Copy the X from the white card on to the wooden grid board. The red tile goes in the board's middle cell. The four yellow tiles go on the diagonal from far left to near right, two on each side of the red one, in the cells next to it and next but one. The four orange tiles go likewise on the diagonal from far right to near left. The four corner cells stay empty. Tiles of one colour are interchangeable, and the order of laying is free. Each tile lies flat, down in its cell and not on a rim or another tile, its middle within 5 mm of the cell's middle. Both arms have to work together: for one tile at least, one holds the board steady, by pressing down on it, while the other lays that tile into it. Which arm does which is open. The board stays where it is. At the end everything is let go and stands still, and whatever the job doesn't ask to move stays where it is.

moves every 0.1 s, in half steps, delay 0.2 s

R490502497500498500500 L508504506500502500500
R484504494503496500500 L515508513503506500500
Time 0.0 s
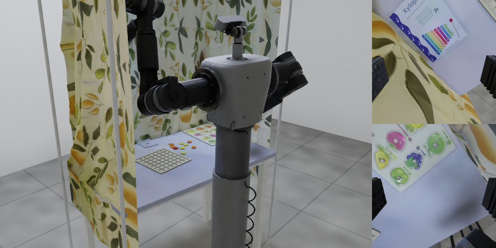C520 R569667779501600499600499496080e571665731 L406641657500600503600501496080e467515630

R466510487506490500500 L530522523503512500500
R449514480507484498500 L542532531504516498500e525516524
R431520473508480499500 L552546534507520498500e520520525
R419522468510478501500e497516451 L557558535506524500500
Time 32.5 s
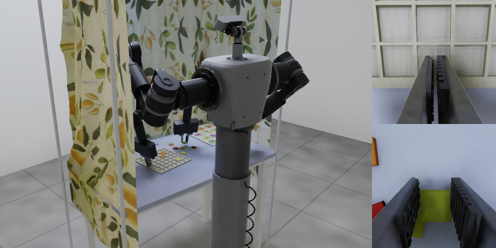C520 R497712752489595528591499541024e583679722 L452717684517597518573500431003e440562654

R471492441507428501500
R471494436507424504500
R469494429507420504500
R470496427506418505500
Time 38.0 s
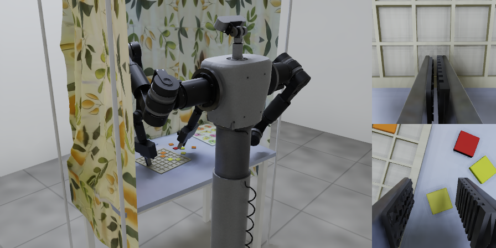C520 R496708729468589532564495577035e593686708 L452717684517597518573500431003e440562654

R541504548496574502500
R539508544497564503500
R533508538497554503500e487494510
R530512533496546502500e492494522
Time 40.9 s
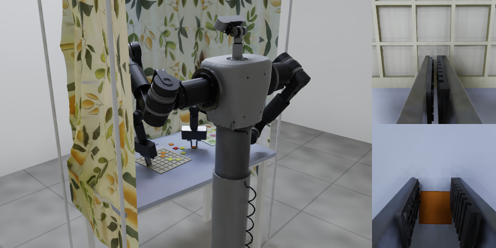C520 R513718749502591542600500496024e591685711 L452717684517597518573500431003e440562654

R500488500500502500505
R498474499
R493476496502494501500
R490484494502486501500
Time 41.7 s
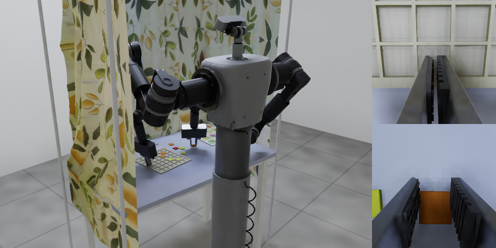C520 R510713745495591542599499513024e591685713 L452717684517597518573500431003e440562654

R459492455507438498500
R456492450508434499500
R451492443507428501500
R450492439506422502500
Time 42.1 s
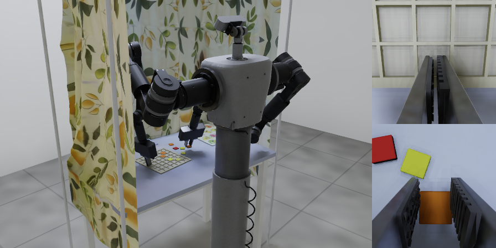C520 R501711735476589539583498556024e595685718 L452717684517597518573500431003e440562654

R448494438506420505500
R448496435507420504500e511496530
R449498436507420504500e501492530
R449498433503420505500
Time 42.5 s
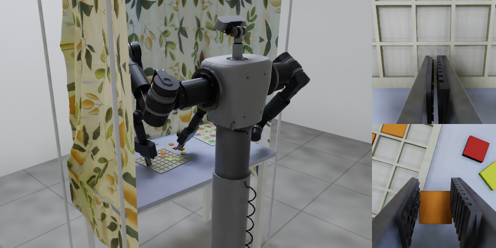C520 R489709721453586521533495594024e597684725 L452717684517597518573500431003e440562654

R449498436502424507500
R451498440503426505500
R453500444503430505500
R452500446500436506500e453472515
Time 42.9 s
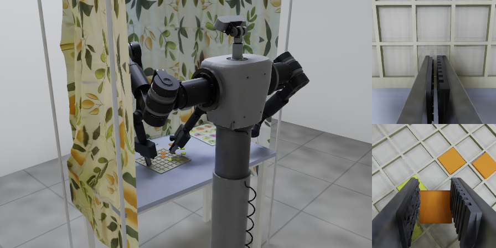C520 R479709706445583494480494598024e595682732 L452717684517597518573500431003e440562654

R458502451500446503500e450476497
R459500452499454504500
R464502459500468503500
R472504465500480500500
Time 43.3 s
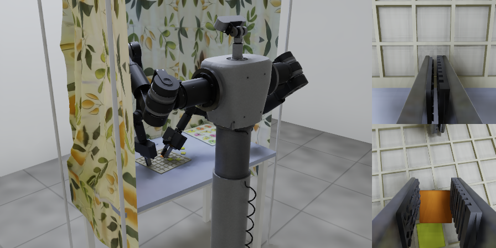C520 R468710694451581467435491575024e585676735 L452717684517597518573500431003e440562654

R480504475499490502500
R488506487
R502512494
R511516499
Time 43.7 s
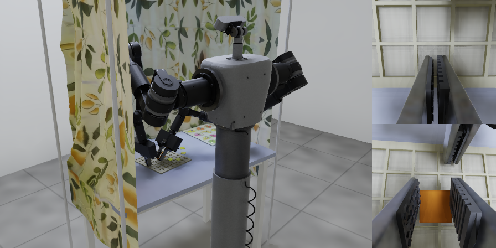C520 R464711689453580463429491570024e580673733 L452717684517597518573500431003e440562654

R512516502
R510512501
R506506500
hold
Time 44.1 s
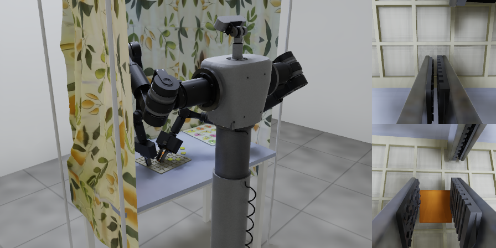C520 R465713688453580462429491570024e581674733 L452717684517597518573500431003e440562654

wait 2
R506506502503498500500
R507510504
R507510504
R507510501
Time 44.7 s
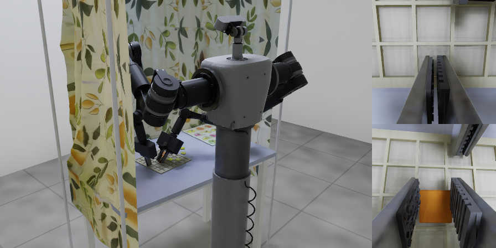C520 R466714689453580463428490569024e582675733 L452717684517597518573500431003e440562654

R507506501
R507502501
R506502500
hold
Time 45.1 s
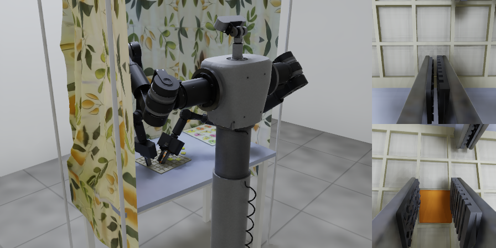C520 R467715689453580463428490569024e583675733 L452717684517597518573500431003e440562654

hold
hold
hold
R500500500500500500514
R500500500500500500510
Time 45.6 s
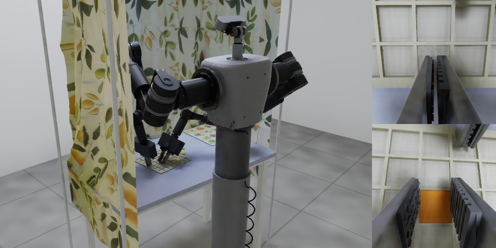C520 R467715689453580463428490569024e584676733 L452717684517597518573500431003e440562654

hold
hold
hold
hold
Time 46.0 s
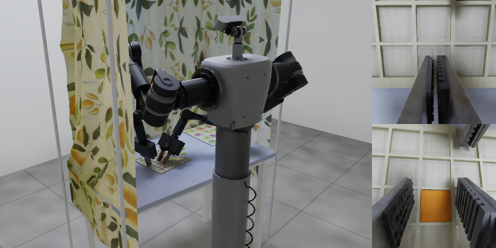C520 R467716689453580463428490569034e584676733 L452717684517597518573500431003e440562654

hold
R497484500
R496470499
R500470513503502497500
R504474529505504494500
R512478563506506490500
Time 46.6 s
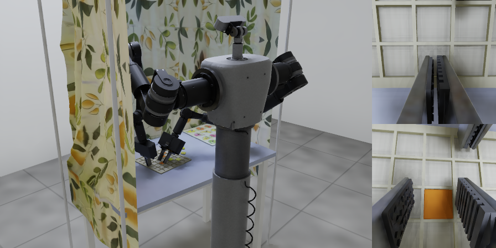C520 R469713690455582464428491569034e583674735 L452717684517597518573500431003e440562654

R520480591509508484500
R525486613510510482500
R527490620510510482500e497478531
R527498620510510482500e499484523
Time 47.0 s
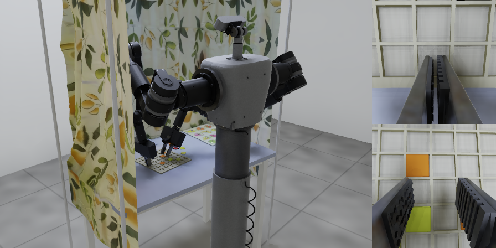C520 R473709706463588471431494572034e581670741 L452717684517597518573500431003e440562654

R527502610507510482500
R526510596507508485500
R524514586508506488500
R519518561504504493500e504502501
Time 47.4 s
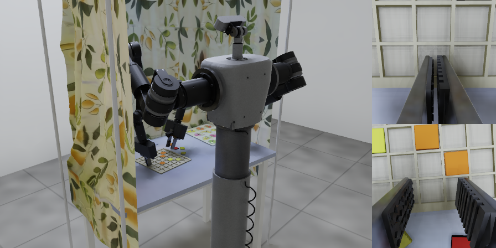C520 R479710729473594478435499576034e581666747 L452717684517597518573500431003e440562654

R513522543501504496500e505510491
R507516516
R505510507
R503504503
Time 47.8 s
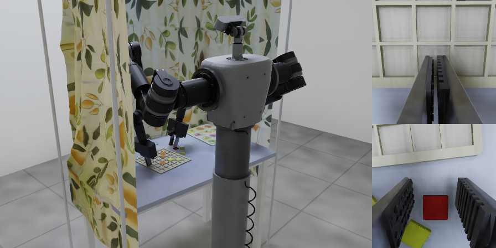C520 R482713739477595481437500578034e582665749 L452717684517597518573500431003e440562654

hold
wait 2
R502512504
R505522510
R506522505
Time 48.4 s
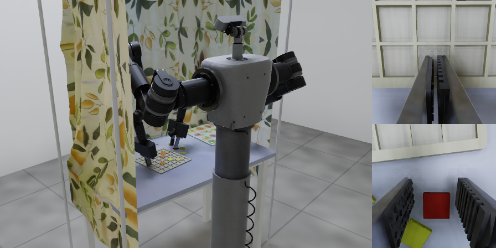C520 R482715739476595481437500578034e583666749 L452717684517597518573500431003e440562654

R503516503
R500508497501500498495
R498504493501500498495e494508482
R497500495500500500490e496508483
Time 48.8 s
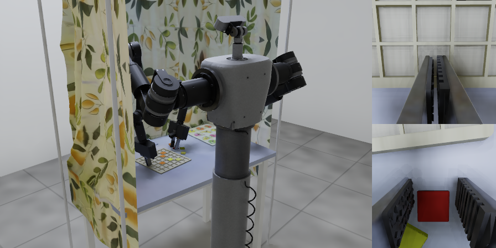C520 R483718741477595481437500578031e583667748 L452717684517597518573500431003e440562654

R500500494497500500490
R498500499499500502491
R500500500500500500492
R501500498500500500495
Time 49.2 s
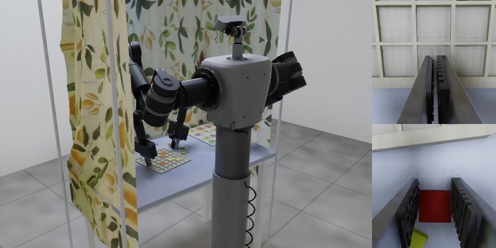C520 R483718740477595482438500578024e583667747 L452717684517597518573500431003e440562654

R498500499500500500505
hold
R500486500
R498472499
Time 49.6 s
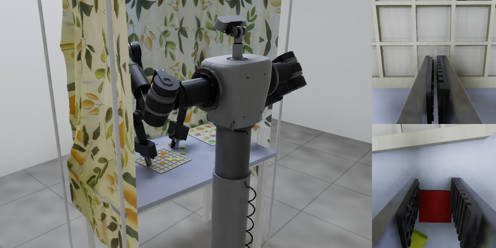C520 R483718740477595482438500578024e583667747 L452717684517597518573500431003e440562654

R494472492500498503500
R489476485499498504500
R480480459496496507500
R469480437498494512500e484516457
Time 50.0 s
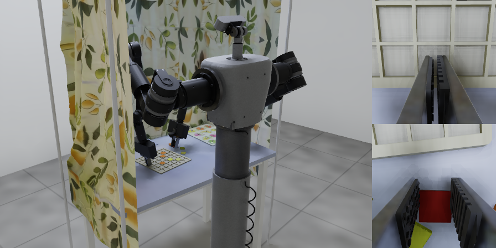C520 R483714738476595481437500577024e582667746 L452717684517597518573500431003e440562654

R459482418497492513500e480518443
R455486399494490513500
R455490399494490513500
R455494399496490515500
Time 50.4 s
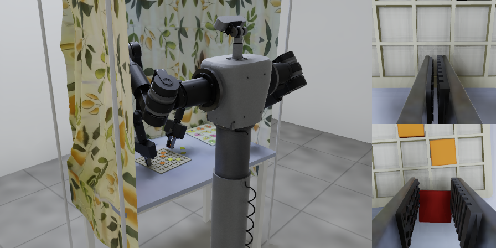C520 R475710723469592477433496574024e579669738 L452717684517597518573500431003e440562654

R458500404495490512500
R463504414496492507500
R474510438498496506500
R482514456
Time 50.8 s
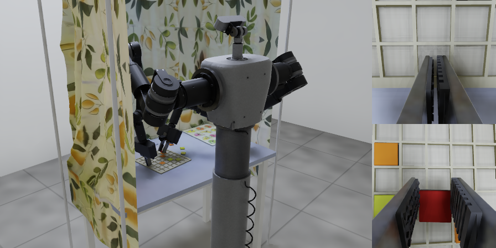C520 R465709704462588472429491570024e575671730 L452717684517597518573500431003e440562654

R498516480
R510516495
R512514502
R509512502
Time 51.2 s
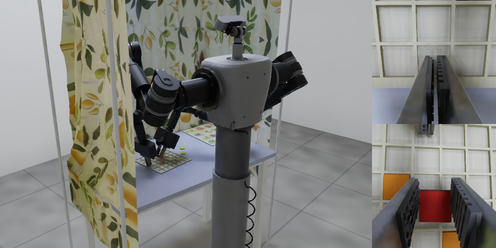C520 R463712698461588471429491569024e574672726 L452717684517597518573500431003e440562654

R504506501
hold
hold
hold
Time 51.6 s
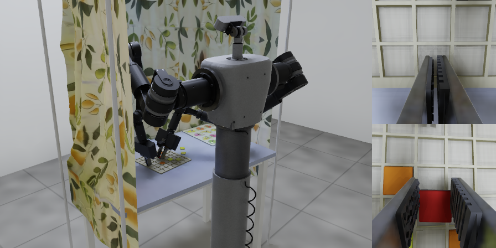C520 R465714699461588471429491569024e576673726 L452717684517597518573500431003e440562654

R504506501502496501500
R509512502503494503500
R510512503
R509510502
R507508501
R508504499
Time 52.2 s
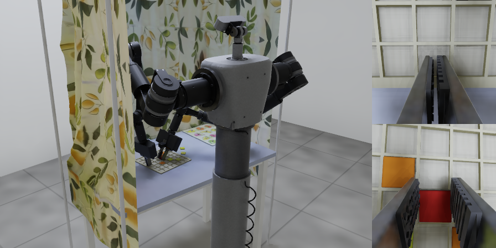C520 R466716699461588472427489567024e578674726 L452717684517597518573500431003e440562654

R506502500e502498513
Re501496511
hold
hold
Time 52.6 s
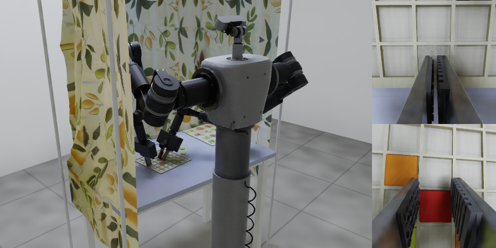C520 R467716699460587472427488567024e579675727 L452717684517597518573500431003e440562654

hold
R500502500501502498514
R500500500501500498510
hold
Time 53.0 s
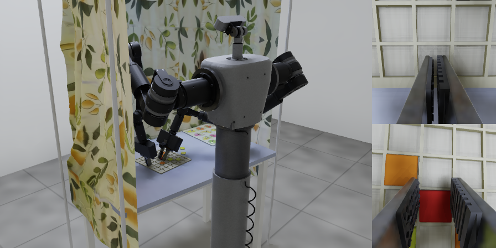C520 R467716699460587472427488568031e579675727 L452717684517597518573500431003e440562654

hold
hold
hold
hold
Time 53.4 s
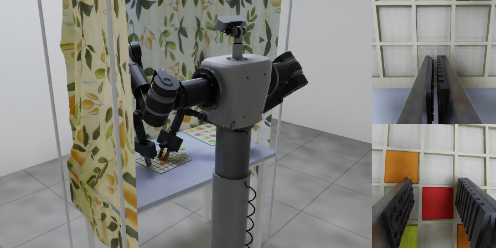C520 R468716699461588472427489568034e578674728 L452717684517597518573500431003e440562654

R498486499
R496472499
R511466512498490499500
R527466523498478496500
R555474552498466493500
R580482573499456492500
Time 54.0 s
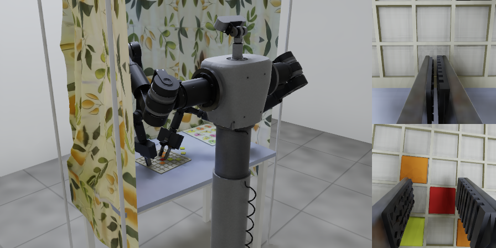C520 R470712699465588469422491563034e578673730 L452717684517597518573500431003e440562654

R585498585501458490500
R583510581502460488500
R565522566504470493500
R547528550501478496500e518504510
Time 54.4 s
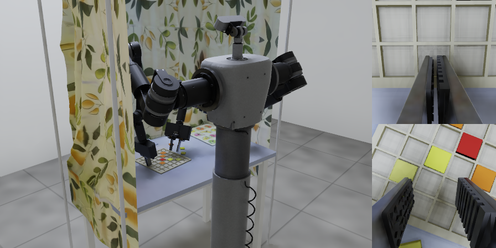C520 R489709715485590458405498530034e581669742 L452717684517597518573500431003e440562654

R528524529501488496500e510508495
R508514509
R503506503
hold
